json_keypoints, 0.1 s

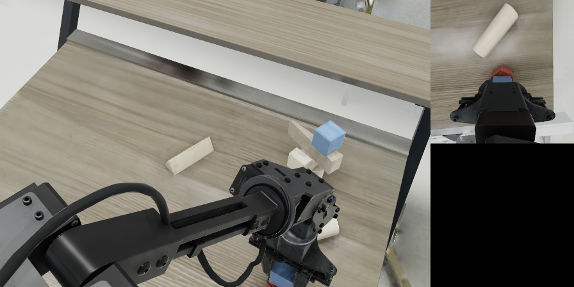R 245 -91 64, 0 -1 -100, -10 -99 1, 29. Camera -15 -132 603, 56 29 -78, 46 -89 0
{"arm": {"points": [244.4, -90.1, 183.9, 247.4, -66.4, 63.8, 242.5, -115.4, 64.1]}}

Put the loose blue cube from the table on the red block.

{"arm": {"points": [244.5, -90.2, 183.7, 248.7, -53.1, 63.5, 241.2, -128.7, 63.9]}}
